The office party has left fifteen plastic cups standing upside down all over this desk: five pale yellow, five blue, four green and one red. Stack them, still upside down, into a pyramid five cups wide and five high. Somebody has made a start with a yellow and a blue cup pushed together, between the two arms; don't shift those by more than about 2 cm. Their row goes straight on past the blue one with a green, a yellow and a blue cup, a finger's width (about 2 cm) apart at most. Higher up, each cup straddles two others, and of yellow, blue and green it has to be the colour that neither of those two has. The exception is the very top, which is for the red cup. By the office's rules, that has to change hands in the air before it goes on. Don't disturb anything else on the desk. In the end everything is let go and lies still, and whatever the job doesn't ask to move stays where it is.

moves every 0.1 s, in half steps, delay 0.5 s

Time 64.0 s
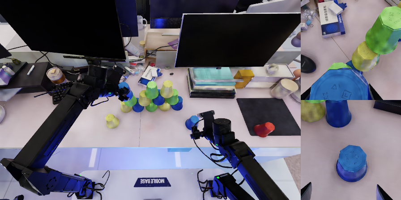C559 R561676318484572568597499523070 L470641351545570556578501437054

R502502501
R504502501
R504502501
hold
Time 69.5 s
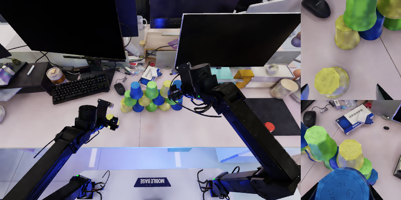C559 R526627345469570564589499545053 L448668325524571566594500466071

L494508504
L495504503
L496506501
L496506501
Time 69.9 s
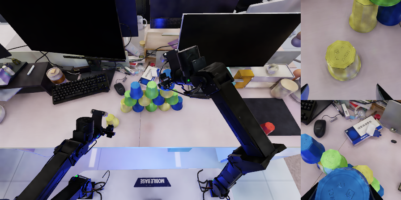C559 R517621352465571561586499550053 L442676320516570569597500476071

L496506501
L496506501
L494506500
L496506501
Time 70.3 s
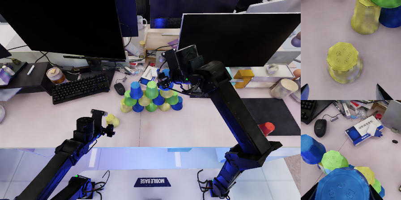C559 R516621352465572560586499551053 L441677321516570570597500477071

L496504499
L498504499
L498504499
L496502501
L496502501
hold
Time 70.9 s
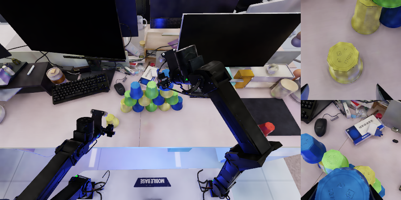C559 R516621352465572560586499551053 L441677321516570570598500478071

hold
L498504499
hold
R494502511 L500508506499498502517
R489504522 L502514513500498500517
R480514536 L504528527500498500509
R475520546 L509538538
R479530539 L509540543
R488538525 L509536545
R493530515 L507528538
R497520510 L505522531
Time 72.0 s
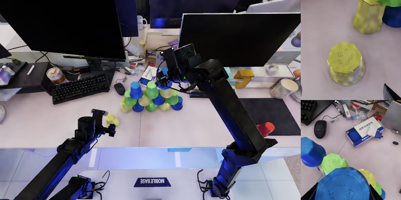C559 R513622356465572560586499551053 L441681323515571569598500479087

R501504504507500504490 L505512523
R501496504507500504490 L503506516
R499496502 L503498509
R500494500 L503498505
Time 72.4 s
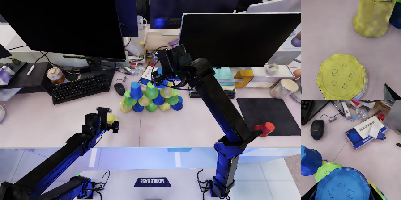C559 R510630361467574559586499551053 L443688330514571569598500480087

R502494501
R503496499
R503496499
R502494501
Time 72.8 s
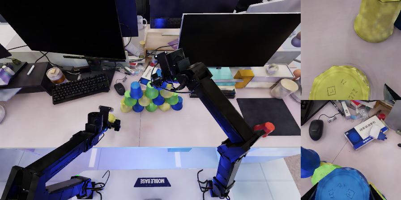C559 R510632362466572560586499550053 L443691333514571569598500480087

R502494501
R503496499
R503496499
R502496501
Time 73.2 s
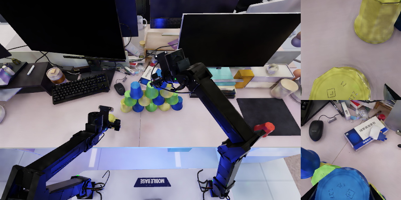C559 R510632362466572560586499550053 L443691333514570570598500480087

R502494501
R502494501
R503496499
hold
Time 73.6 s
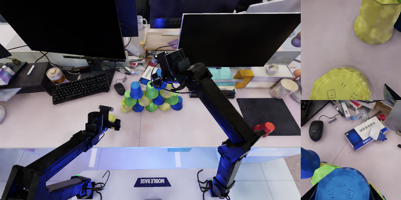C559 R510632362466572560586499550053 L443691333514570570598500480087

hold
R502494501
R502494501
R502496501500500500519 L500500500500500500460
R503496499500500500519 L500500500500500500460
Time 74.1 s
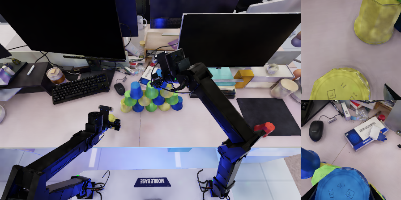C559 R510632362466572560586499550053 L443691334514570570598500480087

R500498500500500500513 L500500500500500500467
L500500500500502500486
L500500500500500500486
L500500500500500500486
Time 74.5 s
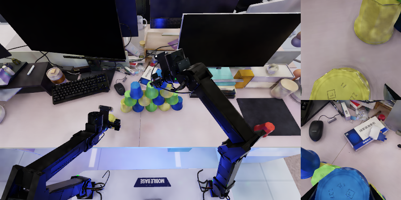C559 R510632362466572560586499550055 L443691334514570570598500480080

hold
R507492492 L498490499
R512480481 L498482499
R521464467 L501460498
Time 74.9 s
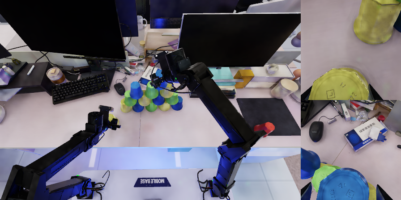C559 R510631362466572561586499550070 L443691333514570570598500480054

R529446457 L501442496500502500490
R553464452501510503500 L509420499499506502490
R575490450501518503500 L520412498497510501490
R600516456504528501500 L530406497496516501490
R613526463508534502500 L535408496495520503490
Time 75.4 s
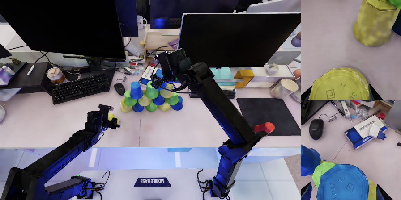C559 R512629359466572560586499550070 L443687334515570570598500479054

R620532465509538505500 L540412498495524503490
R620534467509540505500 L544414501495524503490
R617538468510540503500 L547418503495526503490
R617540468510538503500 L551420504495526503490
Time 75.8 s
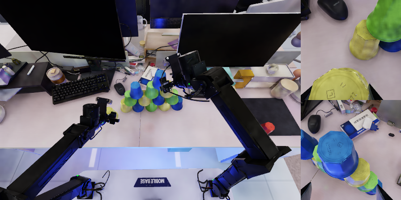C559 R525627349472572563590499543070 L447669336519568570597500474054

R617542468508538502500 L554424509495528503490
R617542468508538502500 L555426511495528503490
R618544466508538501500 L560430515497528501490
R618544466508538501500 L563432518497528501490
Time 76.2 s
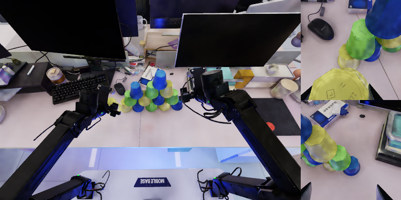C559 R546634342486570570598498522070 L454652338527569567593500462054

R616542466508538501500 L562444522497528503490
R614544465508536501500 L560454523495526503490
R614544465509534499500 L552470521495522503490
R614544465507532498500 L546480519496518501490
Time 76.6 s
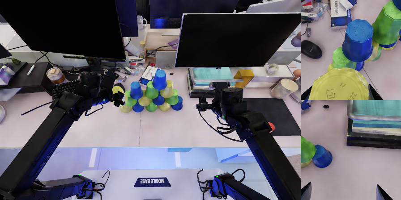C559 R572645334506568573600498493070 L466633343539569561584501445054

R613542467508532496500 L533492515497512501490
R613542467508532496500 L524500510497508501490
R615542468508532496500 L513502504
R617542468508532496500 L507502498
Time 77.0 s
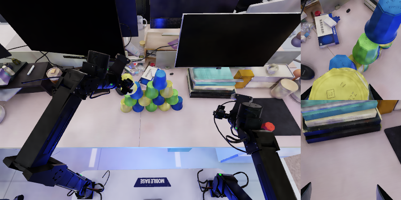C559 R593653327524565572595499470070 L477623349547569555575501434054

R612542471508530494500 L501500496
R612542473506530494500 L501500496
R596534482506524494500 L501500496
R581528488506518494500 L501502496
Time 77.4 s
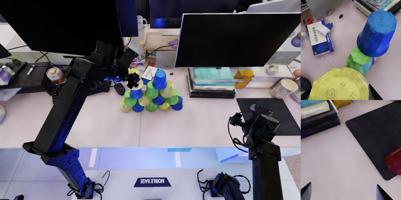C559 R619664318544563564583499444070 L483621353550570551571501429054

R553518498506510496500 L501502496
R534512505504506495500 L501502496
R515504507 L501502496
R507500504 L501502496
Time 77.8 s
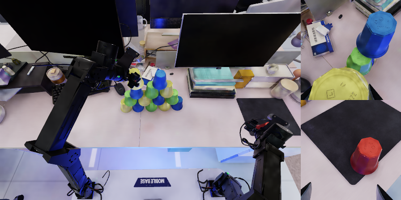C559 R638673313556562555571499429070 L483621353550570551571501429054

L501500496
L501502496
L501502496
L501502496
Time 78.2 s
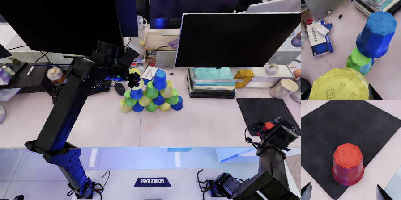C559 R647677312561560552565499424070 L483621353550570551571501429054

L501502496
L501502496
L501500496
L501502496
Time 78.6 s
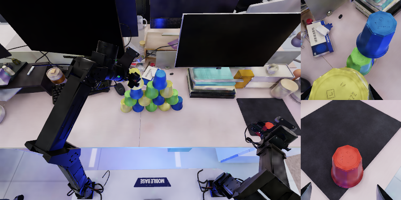C559 R648677312562559552565499424070 L483621353550570551571501429054

L501500496
L501500496
L499500496
R505506504500500500517 L509502505
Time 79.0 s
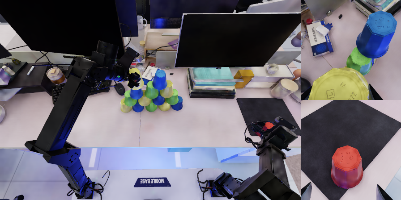C559 R648677312562559552565499424070 L483621353550570551571500429054

R510512507500500500517 L517504512
R523524520502500501510 L529512526
R535532530 L537520535
R538532533 L528532530
R537526535 L517538518
R533520529 L507530511
R528514524 L503520505
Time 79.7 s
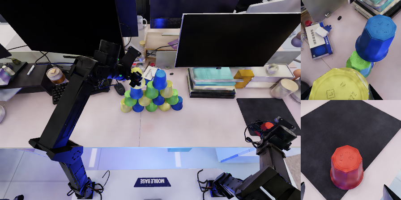C559 R650680314561560552565499424087 L487622356551569550570501428054

R518506516 L499504502
R511502512 L499498502
R506500506 L497496501
R505498504 L498494499
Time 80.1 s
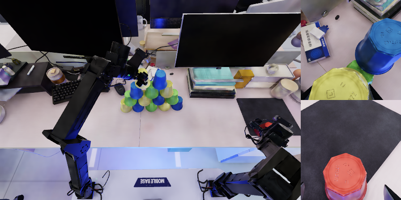C559 R656688320561560552565499424087 L491631360550572548569500428054

R503496503 L496496499
R501496503 L496496499
R501496503 L496496499
R502496501 L497496497
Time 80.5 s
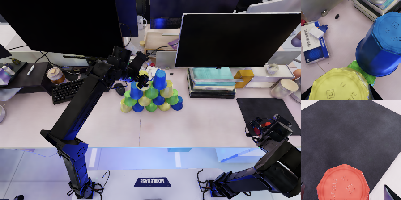C559 R658690321562559552565499424087 L492633361551571549570500428054

R502496501 L497496497
R501496503 L496496499
R501496503 L496496499
R501496503 L497494497
R501496503 L496496499
R501496503 L496496499
L497494497
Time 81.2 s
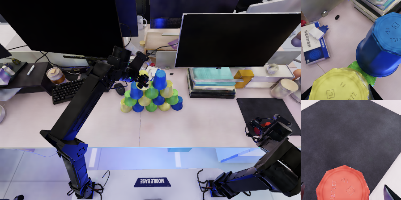C559 R659690322562559552565499424087 L492633361551570550570500428054

R502496501500500500460 L497496497500498500518
R500498500500500500460 L496496499500498500518
R500500500500500500466 L496496499500498500513
R500500500500500500485 L497494497
R500500500500500500488 L497496497
R500500500500500500489 L497496497
R498500499500500500489 L496496499
R500486500 L492488493
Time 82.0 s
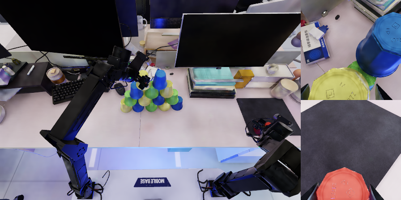C559 R659689322562558552565499424052 L492633361551570550570500428071

R500472500 L489482488
R481450500500490500490 L478466478
R463440499499482502490 L467454471
R428446502497464501490 L466456462503502499500
R403456503497450501490 L471466459503506497500
R386472501495442503490 L487490454506516494500
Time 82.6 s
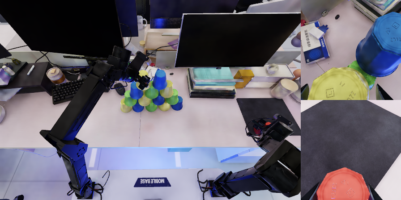C559 R659688322562559552565499424052 L491632360551571549570500428071

R382478502495438503490 L498510453509522490500
R380482502497438503490 L513524452514530483500
R377484503497438501490 L522532450517536480500
R376484500497438501490 L528536446518540476500
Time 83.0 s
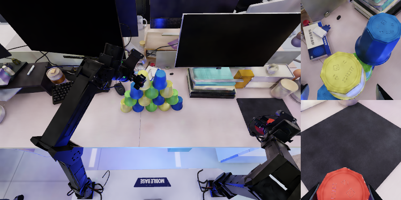C559 R648675322552557563577499437052 L486624354552569550569500428071

R377484498497438501490 L528536446519540474500
R377482498497438501490 L528536446519542473500
R379478499499438502490 L528536444517542472500
R379476497499438502490 L527538441513542473500
